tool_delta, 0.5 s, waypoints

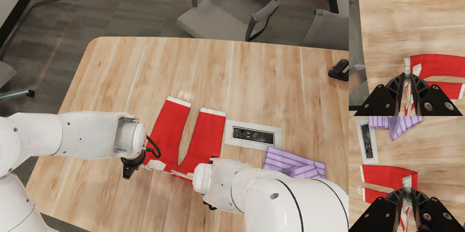R 111 885 222, 6 97 25, -20 26 -94, 14. L -124 863 267, 1 100 1, 22 -1 98, 10. Camera 1054, 0 89 46, 100 0 0

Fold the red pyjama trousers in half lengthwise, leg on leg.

R500526519496500500486 L500476524501500500490
